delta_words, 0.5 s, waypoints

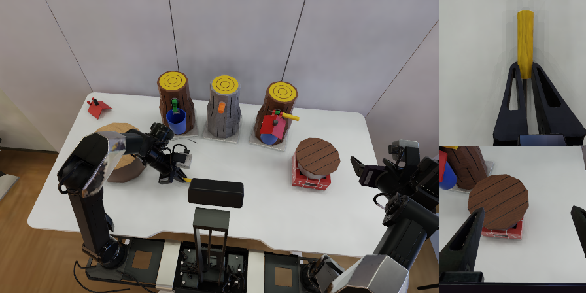R 401 583 346, 2 48 88, 100 7 -5, 83. L -104 837 418, 57 82 -10, -17 0 -99, 12. Camera 865, 2 83 55, 100 -3 0

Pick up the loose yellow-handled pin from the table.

R right 0 open 1 L right 1 up 32 away 3 tipaway 1 tipright 1 close 12
